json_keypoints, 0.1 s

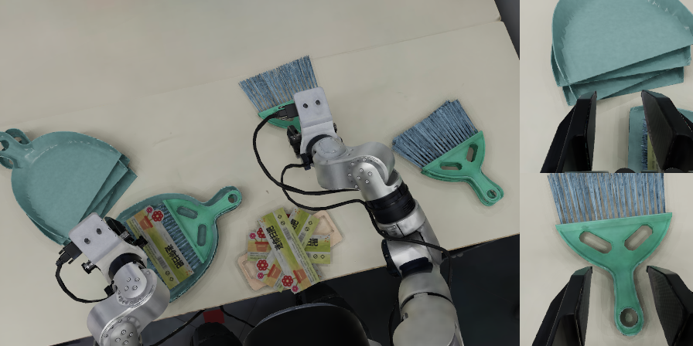R 394 -113 52, 67 4 -74, 7 -100 0, 41. L 286 247 94, 73 38 -56, 46 -89 0, 33. Camera 88 38 937, 26 -6 -96, -23 -97 0
{"right": {"points": [313.5, -118.3, 140.6, 391.9, -82.4, 51.7, 396.0, -143.7, 51.8]}, "left": {"points": [198.1, 200.9, 160.9, 298.4, 223.5, 93.6, 273.7, 270.5, 93.6]}}

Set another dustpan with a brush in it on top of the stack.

{"right": {"points": [313.4, -118.4, 140.7, 391.9, -82.2, 51.8, 396.0, -144.1, 51.9]}, "left": {"points": [219.9, 234.9, 171.6, 314.2, 266.2, 100.3, 289.4, 305.7, 100.1]}}
